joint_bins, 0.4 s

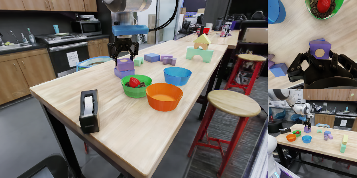R joints 10 23 -7 -104 4 127 23, 641 45 60, -1 1 -100, 38 92 1, 74. Camera 153 425 266, 65 -58 -49, -68 -74 -1

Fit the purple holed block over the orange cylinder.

128 128 128 128 128 128 128 255
